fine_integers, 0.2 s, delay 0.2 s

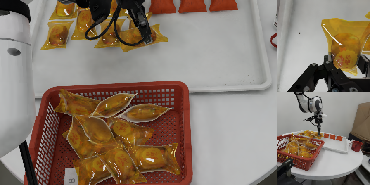R 707 27 88, 4 -14 -99, 88 47 -3, 48. Camera -97 -209 855, 61 21 -76, 19 -97 -12
70728,2748,8799,15584,25991,-1496,4833

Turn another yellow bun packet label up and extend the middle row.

75852,680,8431,6145,29249,-881,835
